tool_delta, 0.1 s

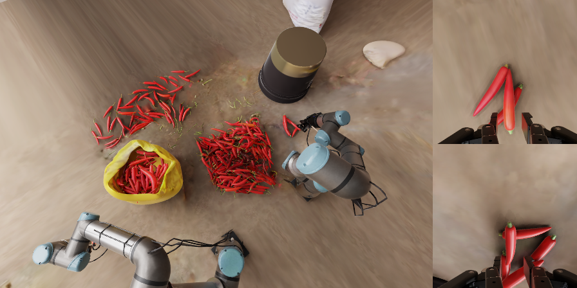R 520 1252 536, -32 91 28, -66 0 -75, 33. L -655 1256 -136, 8 100 3, 33 0 -94, 35. Camera 1328, 0 95 31, 100 0 0

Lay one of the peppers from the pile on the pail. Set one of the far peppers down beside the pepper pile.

R504500503500500500501 L504499504500498500499
